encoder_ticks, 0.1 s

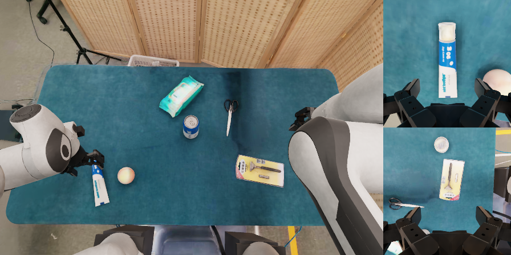R joints -1 -40 -1 -152 0 114 44, 341 -259 326, 2 0 -100, -100 1 -2, 85. L joints 26 -5 0 -161 2 141 -41, 276 383 88, -24 -9 -97, 33 -94 0, 85. Camera 166 14 863, 36 1 -93, 6 -100 1
2037,1595,2041,317,2046,3339,2549,85,2339,1991,2043,217,2075,3652,1576,85

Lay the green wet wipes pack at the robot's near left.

2037,1595,2041,317,2046,3339,2549,85,2338,1998,2043,219,2074,3656,1577,85
